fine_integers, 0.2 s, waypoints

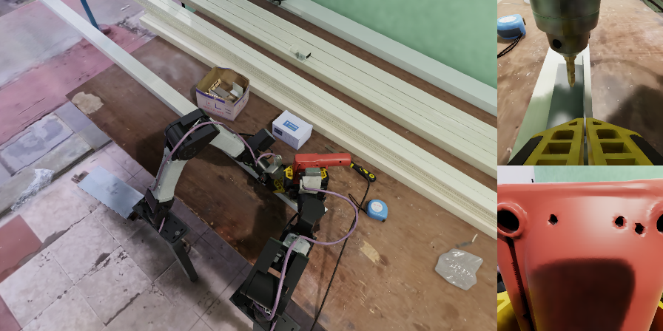R 359 -79 228, 76 65 5, 65 -76 3, 74. L 343 -28 59, -3 -92 -38, -100 3 1, 2. Camera -152 -299 1107, 40 34 -85, 65 -76 0
35940,-7904,22763,-17572,-6776,-18654,7381,34275,-2764,5898,14730,-14978,9717,162

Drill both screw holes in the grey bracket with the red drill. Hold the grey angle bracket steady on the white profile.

36947,-7374,24511,-16988,-6835,-19507,3238,34276,-2759,5890,14801,-14986,9682,0
